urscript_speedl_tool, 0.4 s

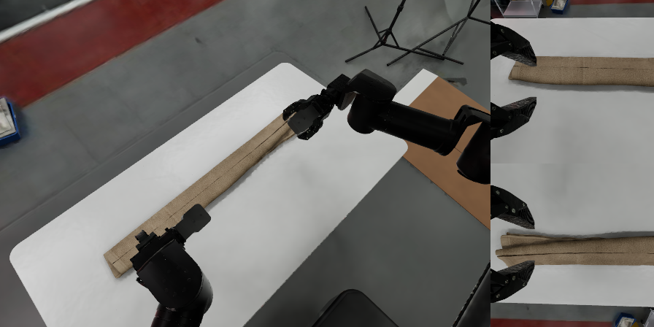R 150 799 632, -29 91 31, -63 -42 65, 60. L -241 802 230, -30 91 28, 65 41 -63, 60. Camera 888, 0 85 53, 100 0 0

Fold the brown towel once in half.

speedl(in_tool([0.001, -0.034, -0.148, -0.14, 0.01, -0.01]), a=5) # right
rq_move(1) # right
speedl(in_tool([0.001, 0.034, -0.148, 0.14, 0.01, 0.00]), a=5) # left
rq_move(0) # left
